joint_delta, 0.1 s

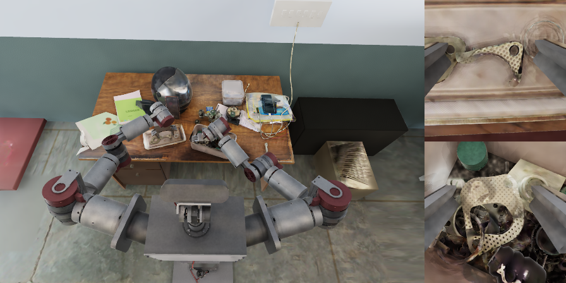R joints 164 -115 -86 -22 -20 70 33, 525 5 36, 47 9 -88, 12 -99 -4, 64. L joints 16 89 -21 -36 -58 82 -66, 551 236 18, 16 5 -99, 28 -96 0, 73. Camera -179 -34 1234, 50 -1 -87, 1 -100 2

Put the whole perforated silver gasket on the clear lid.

R495505504465513522455494 L500499500500500502500501
